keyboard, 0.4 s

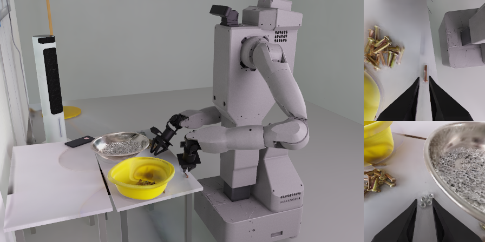R -149 839 1806, -60 66 -45, -60 -1 80, 32. L 22 838 1602, -11 90 42, 97 1 24, 20. Camera 876, 0 34 94, 100 0 0

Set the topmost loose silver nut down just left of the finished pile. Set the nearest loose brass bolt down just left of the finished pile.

R> a5 f9 s5 L> d1 f10 w2
